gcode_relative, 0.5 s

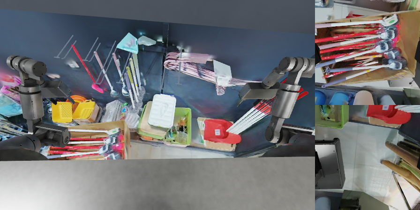R 462 -536 1090, -4 -1 -100, 0 -100 1, 96. L 478 532 1105, 0 -1 -100, 1 -100 1, 96. Base. Camera 64 -2 1783, 50 -1 -87, -1 -100 0

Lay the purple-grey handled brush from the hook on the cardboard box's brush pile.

T1 G91 G1 X-0.7 Y0.0 Z-5.0 A0.0 B0.0 C0.0 S95.3
T2 G91 G1 X0.1 Y0.0 Z-5.3 A0.0 B0.1 C0.0 S96.0
